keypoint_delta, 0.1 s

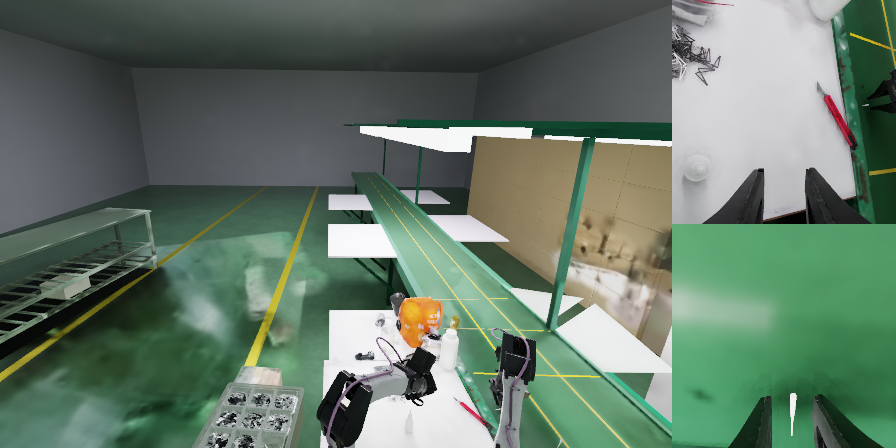R 650 1046 1016, 0 100 1, 18 1 -98, 20. L 293 839 890, 38 69 62, 89 -44 -6, 21. Camera 1035, 0 28 96, 100 0 0

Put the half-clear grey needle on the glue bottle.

R498503502498501502500500494 L500500500496502500504498500
